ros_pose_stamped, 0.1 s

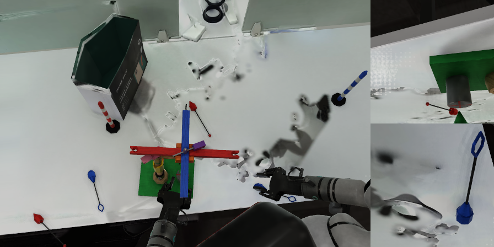R 159 -230 79, 57 42 -70, -60 80 0, 34. L 277 -36 103, 57 -65 -50, 75 66 0, 34. Camera 124 49 1017, 30 -20 -93, -57 -82 0
right_pose: {position: {x: 0.1594, y: -0.2297, z: 0.0790}, orientation: {x: -0.292, y: 0.875, z: 0.120, w: 0.366}}
right_gripper: {position: 0.0337}
left_pose: {position: {x: 0.2772, y: -0.0359, z: 0.1035}, orientation: {x: 0.358, y: 0.787, z: -0.205, w: 0.458}}
left_gripper: {position: 0.0339}

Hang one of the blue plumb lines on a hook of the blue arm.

right_pose: {position: {x: 0.1540, y: -0.2345, z: 0.0687}, orientation: {x: -0.293, y: 0.876, z: 0.110, w: 0.367}}
right_gripper: {position: 0.0345}
left_gripper: {position: 0.0344}
